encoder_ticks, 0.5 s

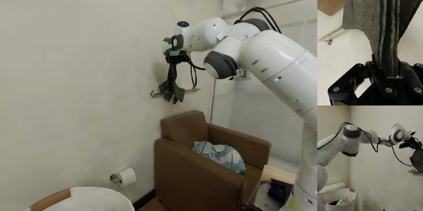R joints 13 47 -64 -63 37 141 9, 793 -396 510, 57 -55 -61, 71 71 2, 36. Camera 131 530 458, 64 -73 -24, -75 -66 1
2194,2586,1318,1333,2471,3654,2150,36

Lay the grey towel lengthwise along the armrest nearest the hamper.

2099,2448,1409,1442,2490,3431,1923,0
